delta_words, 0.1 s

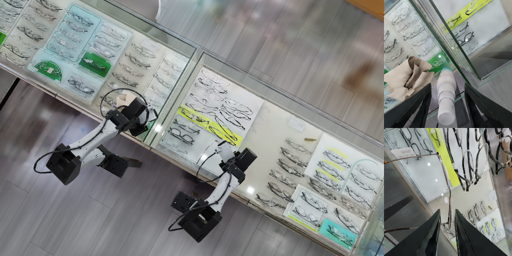R 172 1482 63, 4 94 33, 80 -22 55, 27. L -221 1452 216, 22 97 10, 44 -1 -90, 60. Camera 1522, 0 99 13, 100 0 0

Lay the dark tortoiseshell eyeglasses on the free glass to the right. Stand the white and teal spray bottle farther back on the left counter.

R right 6 down 1 away 2 tipaway 1 cw 1 tipright 1 close 1 L right 2 down 11 away 3 cw 1 close 1
